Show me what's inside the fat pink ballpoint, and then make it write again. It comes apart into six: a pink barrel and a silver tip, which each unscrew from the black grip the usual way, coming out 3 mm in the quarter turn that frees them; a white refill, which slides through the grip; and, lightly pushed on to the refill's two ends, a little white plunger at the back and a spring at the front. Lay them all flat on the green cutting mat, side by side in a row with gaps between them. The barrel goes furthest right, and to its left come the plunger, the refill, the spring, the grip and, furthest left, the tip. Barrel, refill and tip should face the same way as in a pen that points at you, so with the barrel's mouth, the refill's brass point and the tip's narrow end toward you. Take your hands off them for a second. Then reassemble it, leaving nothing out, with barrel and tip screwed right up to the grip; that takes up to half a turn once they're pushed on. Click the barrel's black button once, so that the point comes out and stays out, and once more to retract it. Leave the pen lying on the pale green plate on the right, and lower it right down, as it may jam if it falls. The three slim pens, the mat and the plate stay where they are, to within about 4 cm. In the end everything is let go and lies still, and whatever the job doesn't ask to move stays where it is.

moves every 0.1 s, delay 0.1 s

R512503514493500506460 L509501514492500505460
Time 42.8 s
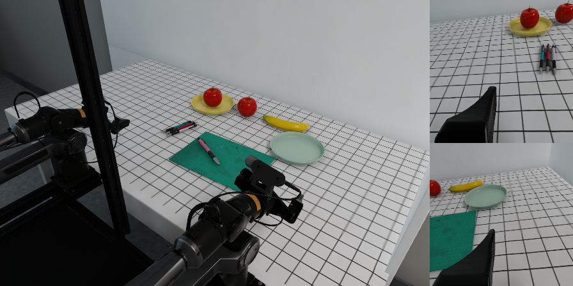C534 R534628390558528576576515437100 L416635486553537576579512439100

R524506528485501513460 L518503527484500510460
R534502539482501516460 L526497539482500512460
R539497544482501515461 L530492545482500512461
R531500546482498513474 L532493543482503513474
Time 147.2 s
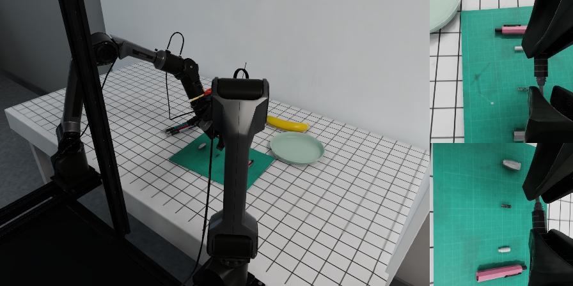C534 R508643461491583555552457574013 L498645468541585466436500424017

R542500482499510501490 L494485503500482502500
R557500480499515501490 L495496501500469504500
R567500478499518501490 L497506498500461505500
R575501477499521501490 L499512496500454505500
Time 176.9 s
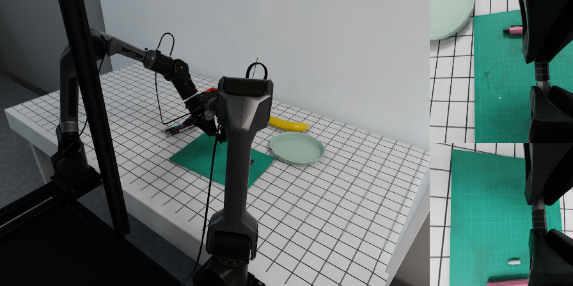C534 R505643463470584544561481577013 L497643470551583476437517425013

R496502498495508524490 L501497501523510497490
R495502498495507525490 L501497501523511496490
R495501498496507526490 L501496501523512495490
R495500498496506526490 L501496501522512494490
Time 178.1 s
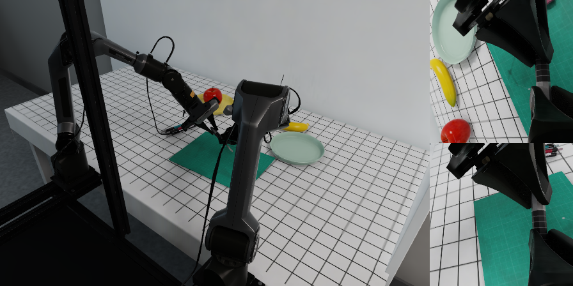C534 R502645463436562546572526565013 L498641471557582504424554463013

R500498499 L501498501502502499490
R500498499 L501498501
R500499498
R499499498
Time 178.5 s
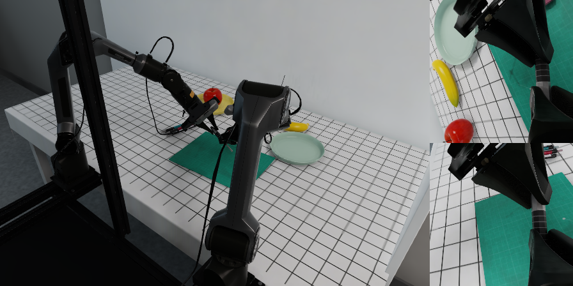C534 R503644463435560546571527564013 L498641471558582505424555466013

R499500498
hold
L500500501500499500514
L500500501500499500511
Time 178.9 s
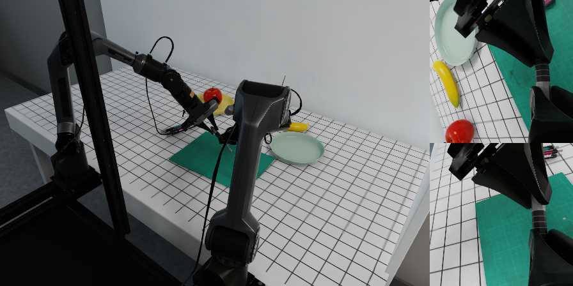C534 R503644463435560546571528564013 L498641471558581504424556466014

L500500501500499500508
R502501500 L497502504
R502501501 L497502504
R502501501 L497502504
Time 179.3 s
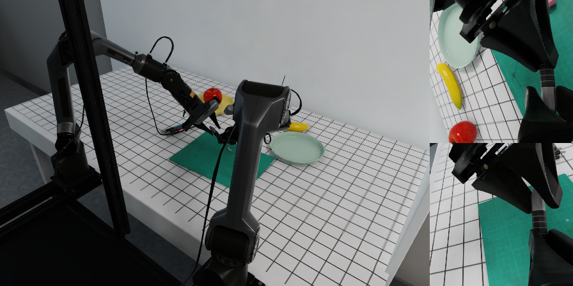C534 R502644462434559546570529565013 L499640470559581504425557467024

R502501501 L499504501497499503500
R502501500 L501505498493499505500
R502501501 L502505496493500505500
R502501501 L503505494491500505500
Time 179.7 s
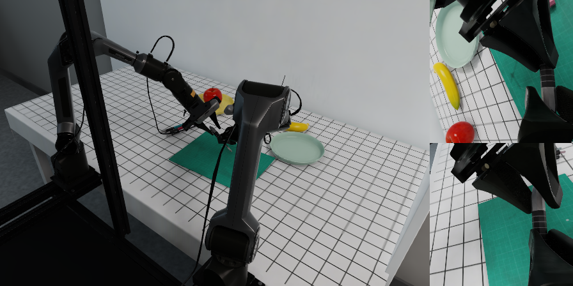C534 R502644462434559546570529565013 L499640470557582503424554465024

L504506493490500505500
L503506494491500505500
L501505495494500504500
L500504497497501503500
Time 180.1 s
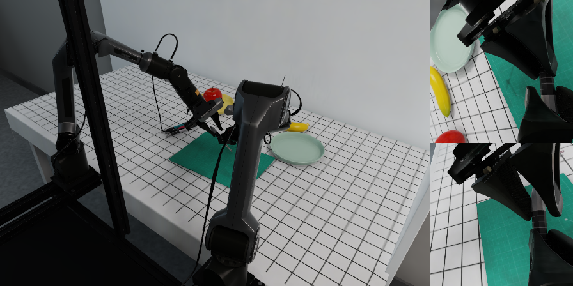C534 R502644462434560546571528565013 L500641468554584496422548460024

L499504498498501502500
L499504499
L499504499
L499503499
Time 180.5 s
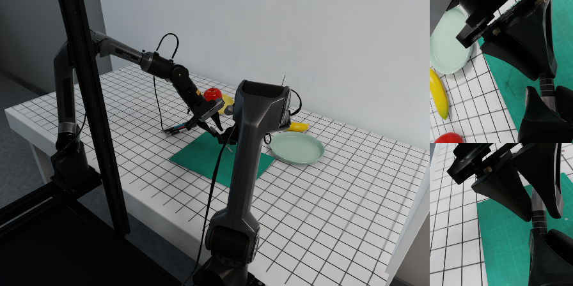C534 R502644462434560546571528565013 L500641468553585495421547460024

L499502499
hold
hold
L500500500500500500476
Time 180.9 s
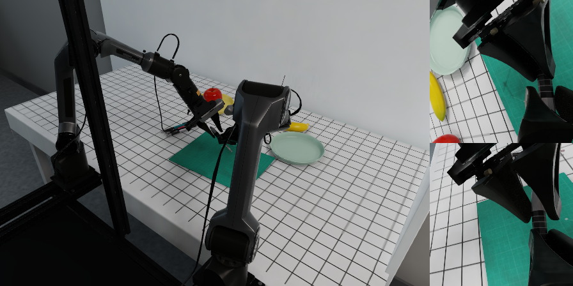C534 R502644462434560546571528565013 L500642467552585494421546460024

L500500500500500500476
L501499501500500500487
L500500501500500500487
L500500500500500500487
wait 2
L500500500
hold
R500500500501499500514 L501499500
R500500499501499500506
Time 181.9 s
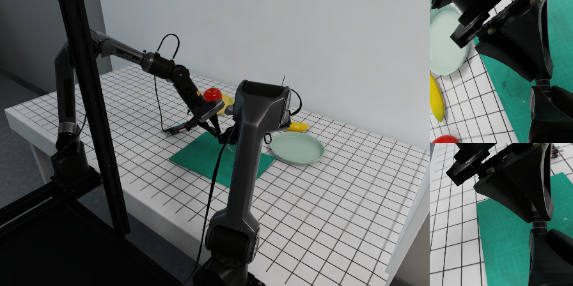C534 R502644463434560546571528564013 L500642467552585493420545460013

L500500500
hold
hold
hold
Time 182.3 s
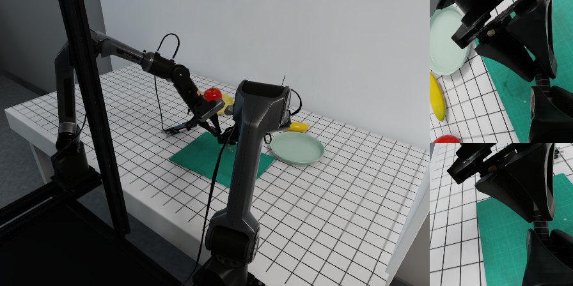C534 R502644462434560546571527565019 L500642468552585493420545460013

hold
R504494497499501501500 L496499505500499500490
R509487494499502500500 L492498510499498500490
R512487492495509499500 L485499515494493501490
R513490490492515497500 L479500518489489501490
R512500490488525495500 L474503520482482501490
R513509491485534492500 L471504519477477502490
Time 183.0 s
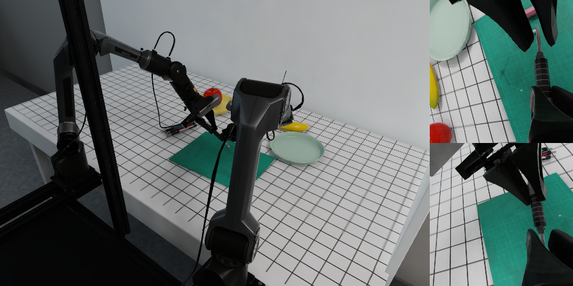C534 R504640461437561548574529560019 L497642472552585493423543452013

R512515492482541490500 L469506519472472502490
R512517493481544490500 L467507519469469502490
R513516493482542490500 L466508519467467502490
R513511497489533492500 L478504511477478501490
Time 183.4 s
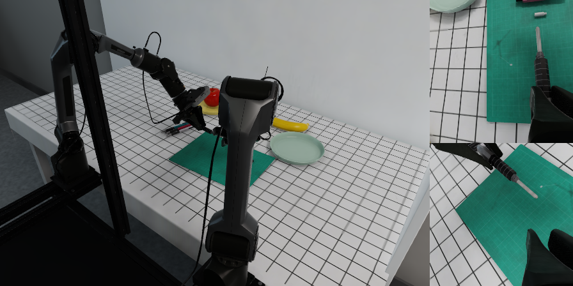C534 R505644457464577553593530521019 L488644481553584486442524422013

R513509497490530492500 L478504511477478501490
R511505499493524493500 L486502505485486501490
R511507498491529492500 L490502500490491501490
R509503502495522493500 L496501497495497500490
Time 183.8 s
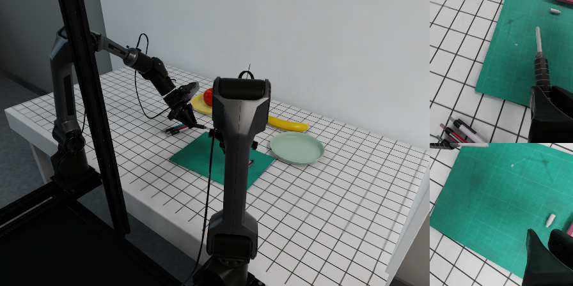C534 R508649453491589545596520481019 L480646487557580481467501406013

R510508500491529492500 L498500494497500500490
R509519497488531492500 L498500495
R510526495486536491500 L498500495
R508519497492524493500 L499500496
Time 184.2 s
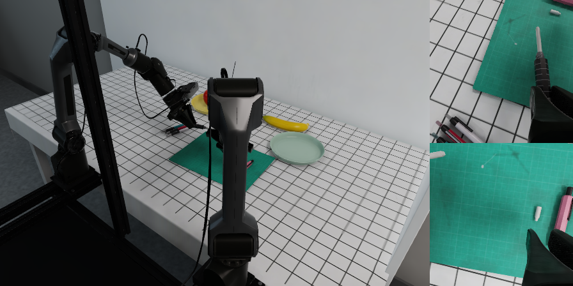C534 R509651452508593536589509455019 L480646487557580480469499405013

R506510499497513495500 L499500497
R504502502500505498500
R504500504
R503500505
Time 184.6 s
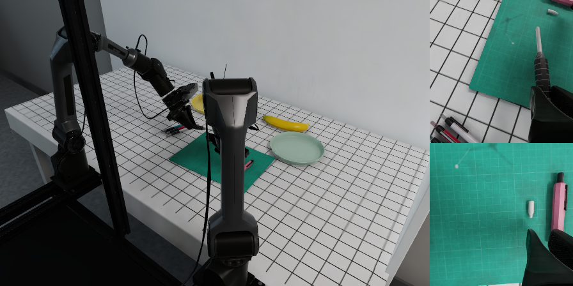C534 R510656450520595525578500438019 L479646486557580479469497405013

R503501504
R502501503
R502500502
R501499501
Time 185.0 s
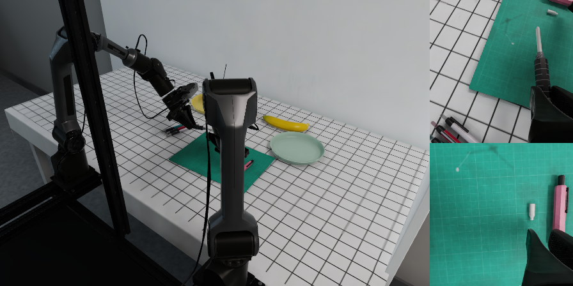C534 R510656451521594526578500437019 L479646486557580479468497405013

hold
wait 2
R506507506
R511514512
R512517513
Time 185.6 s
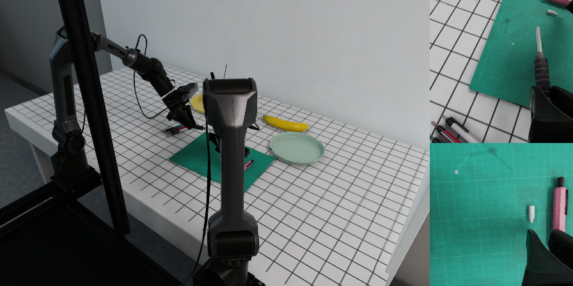C534 R511657452521595525577499437019 L479646486557580479468498405013

R510516513
R505512510
R502508507502498500500
R500506505
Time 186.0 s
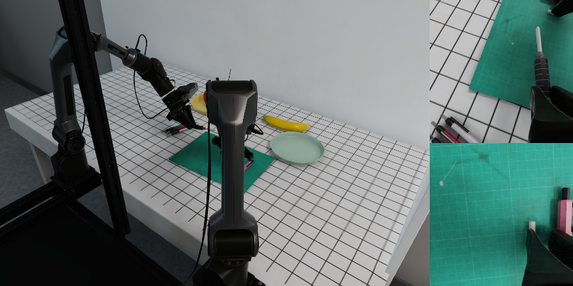C534 R514662454522595524577499436019 L479646486557580479468498405013

R500506504
R500506502
R499504501
R499503500
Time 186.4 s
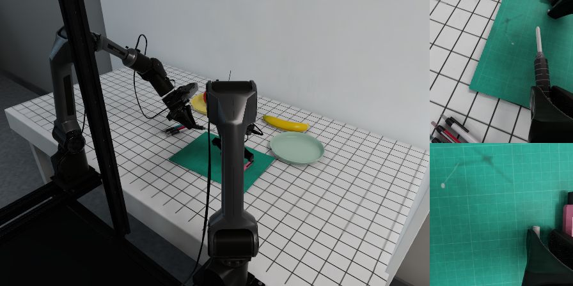C534 R515664455522594525577499437019 L479646486557580479468498405013

R499502500
R499502500
R499502500
R499502499
R500502499
hold
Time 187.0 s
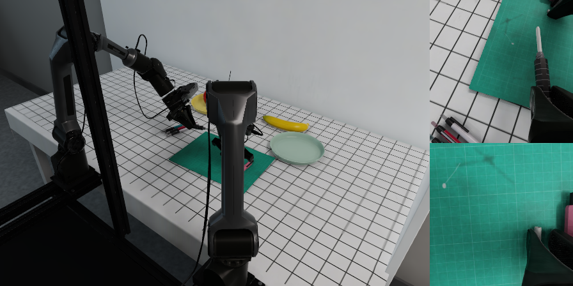C534 R514664456521594526578500437019 L479646486557580479468498405013

hold
R500501499500499500495
R500501499500499500495
R500501499499500500493
R501501498499500500494
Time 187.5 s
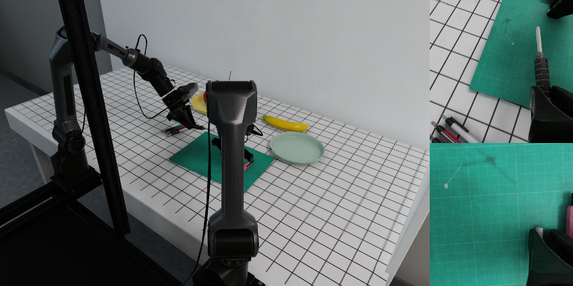C534 R514664456521594527578500437013 L479646486557580479468498405013

R501501498499500500495
R501501498499500500495
R501501498499500500495
R501500498
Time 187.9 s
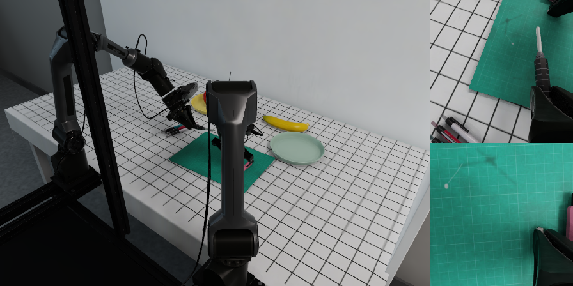C534 R514664456521594527578500437005 L479646486557580479468498405013

R500501498
hold
R501500499499501500506
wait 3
R500488500500499499500 L500500499
R500475500500497499500 L500500498
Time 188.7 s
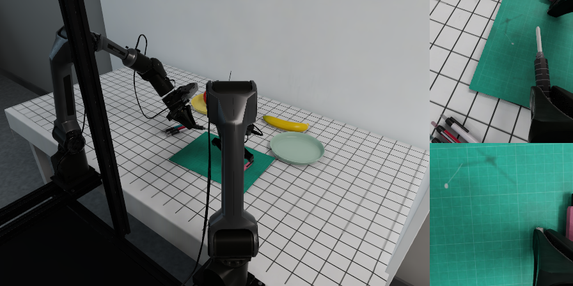C534 R514664456521594527578500438005 L479646486557580479468498405013

R498469501501489497500 L500500497500501500490
R496464507503481495500 L500500497
R494469510505470492500 L501500497500502500490
R493474511505463490500 L501500496
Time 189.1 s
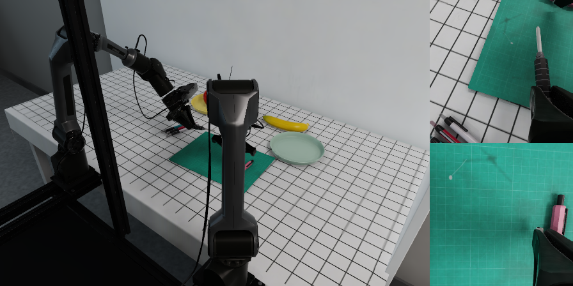C534 R515659454521594525583496445005 L479646486557580479468497405013

R492479511506456488500 L501500494
R491481513507452487500 L501500493500503500490
R491481514507451487500 L501500491500504500490
R491481515507450487500 L501500490500504500490
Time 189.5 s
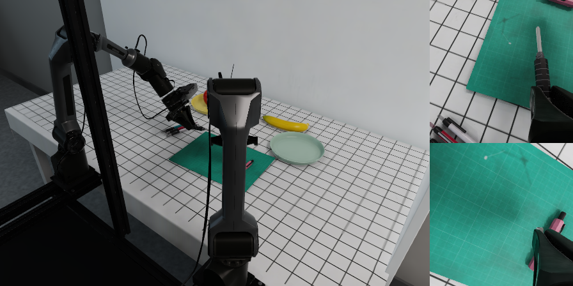C534 R514654455516592536599486492005 L479646485556580478467498406013

R490481514508451488500 L501500488500504500490
R489481514508451488500 L501500487500505500490
R489481513508451488500 L501500487500505500490
R490480513508452488500 L501500486500505500490
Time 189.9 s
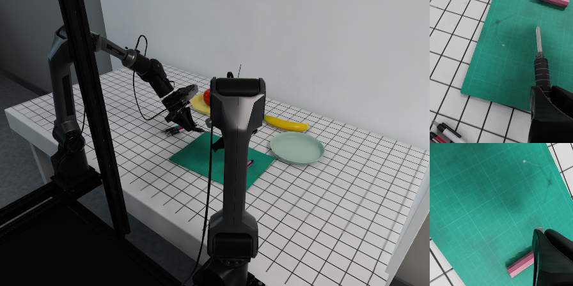C534 R512651458503590543586475545005 L479646482556580476463498407013

R490481513508456489500 L502500486500505500490
R490481513508461490500 L503500487499505500490
R489481514508470492500 L506499488499504500490
R489484513506477494500 L509499489500503500490
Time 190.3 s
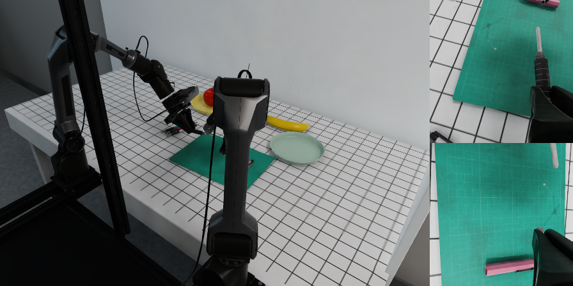C534 R510649460490589545553466578005 L479646479554580474460498409013

R488487511505487496500 L512499490
R488490510504494498500 L515499492
R490493508503498500500 L512500497
R493493508 L509501501
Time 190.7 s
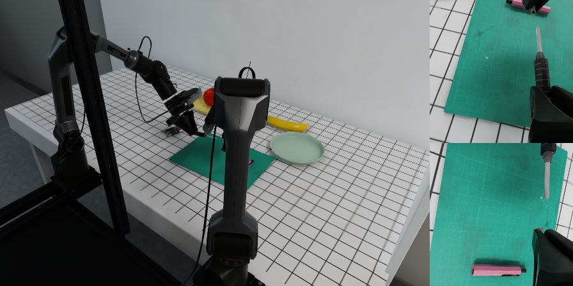C534 R508647462486588546539462584005 L481646474554579471457497410013

R495493507 L506502503
R496492507 L505502503
R496492506 L504502503
R496493506 L504501503
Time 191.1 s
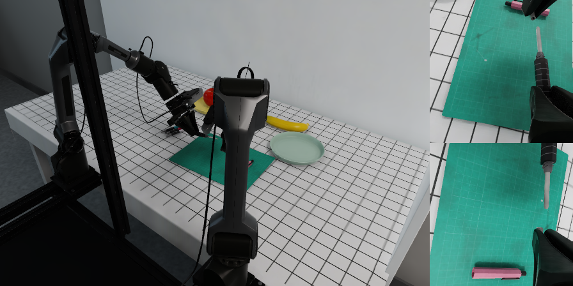C534 R507647462486588546539462584005 L482646474554579471457496410013

R497494505 L504501503
R498495504 L502501502
R499496503
R500498501
